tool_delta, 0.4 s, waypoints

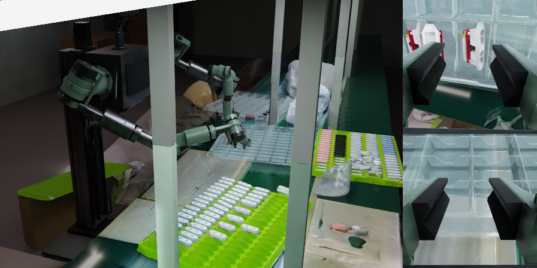R 184 775 1962, 19 64 74, 97 0 -25, 34. L 142 772 2169, 5 97 22, -25 22 -94, 40. Camera 846, 0 34 94, 100 0 0

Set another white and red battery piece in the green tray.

R501497501499499502501 L496494504439501499501
